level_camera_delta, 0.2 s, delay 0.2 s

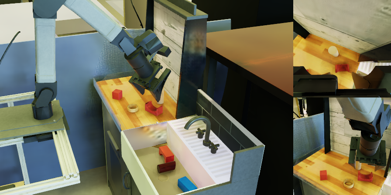R 10 598 1110, 42 81 40, 70 -1 -72, 74. Camera 761, 0 48 88, 100 0 0

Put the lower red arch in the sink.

R505538502499496504499
